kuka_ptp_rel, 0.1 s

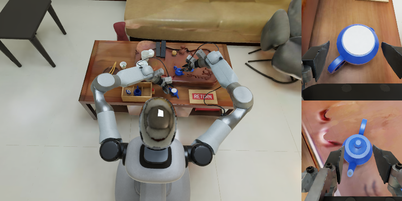R joints -133 -49 91 59 71 -23 -52, 694 -197 125, 32 56 -76, 87 -49 0, 40. L joints 137 73 -85 -71 -86 11 41, 537 -134 44, -5 -71 -70, -100 -1 8, 73. Camera -157 22 1176, 47 1 -88, 4 -100 1

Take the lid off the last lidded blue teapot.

R: PTP_REL {A1 -0.45, A2 -0.34, A3 0.13, A4 -0.35, A5 0.17, A6 0.26, A7 0.43}
R: GRIP(39.1)
L: PTP_REL {A1 -0.44, A2 -0.51, A3 0.03, A4 -0.44, A5 0.04, A6 0.12, A7 0.48}
L: GRIP(73.7)
